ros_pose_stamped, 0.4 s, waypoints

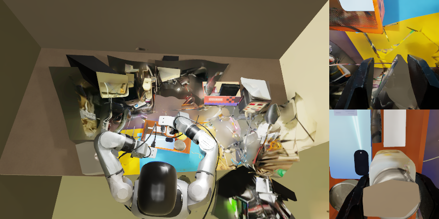R 332 -35 65, 1 25 -97, 100 -8 -1, 45. L 215 136 100, 27 20 -94, -95 19 -24, 35. Camera -12 -14 1113, 40 2 -92, 5 -100 0
right_pose: {position: {x: 0.3325, y: -0.0355, z: 0.0650}, orientation: {x: -0.731, y: -0.670, z: -0.090, w: 0.092}}
right_gripper: {position: 0.0449}
left_pose: {position: {x: 0.2149, y: 0.1358, z: 0.0998}, orientation: {x: -0.638, y: 0.751, z: -0.014, w: 0.171}}
left_gripper: {position: 0.0347}

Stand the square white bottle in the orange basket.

right_pose: {position: {x: 0.3314, y: -0.0364, z: 0.0589}, orientation: {x: -0.730, y: -0.672, z: -0.088, w: 0.090}}
right_gripper: {position: 0.0576}
left_pose: {position: {x: 0.2156, y: 0.1355, z: 0.1000}, orientation: {x: -0.636, y: 0.752, z: -0.012, w: 0.171}}
left_gripper: {position: 0.0349}
